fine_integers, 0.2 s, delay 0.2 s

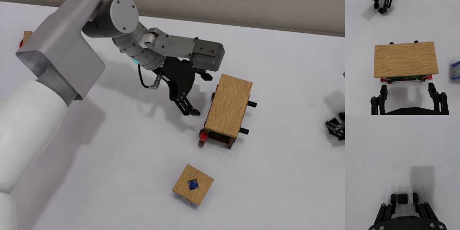R 575 -271 21, 38 33 -87, 67 -74 0, 30. L 544 36 134, -10 -63 -77, -99 17 -1, 72. Camera 188 36 993, 33 5 -94, 16 -99 0
57528,-27143,2064,-26795,-10292,-7228,3014,54443,3627,13350,16401,-19520,6010,7199

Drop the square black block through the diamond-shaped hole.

57428,-27144,1774,-26804,-10288,-7207,0,54726,4028,13233,16581,-19457,6008,7213
